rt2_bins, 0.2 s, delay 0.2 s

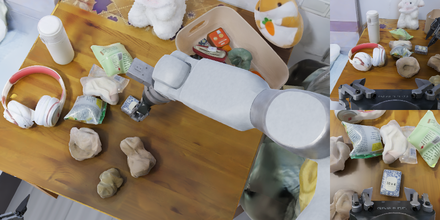R 560 79 70, 12 33 -94, 93 -37 -1, 66. L 302 347 188, 79 -20 -58, -24 -97 0, 102. Camera 148 -17 1156, 35 2 -94, 5 -100 0

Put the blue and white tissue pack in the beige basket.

0 129 129 124 128 128 128 86 128 128 128 128 128 128 0
